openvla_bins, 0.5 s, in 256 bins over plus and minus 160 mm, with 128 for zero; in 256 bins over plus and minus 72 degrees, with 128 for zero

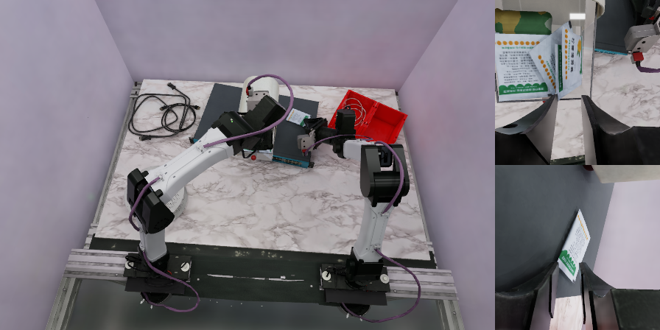R 221 -151 1139, -72 -28 63, -15 -82 -55, 25. L 43 -71 897, 19 -20 96, 98 1 -19, 26. Camera 1004, 0 -47 -89

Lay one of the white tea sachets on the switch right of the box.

125 156 87 118 117 144 74 128 128 128 128 128 128 77
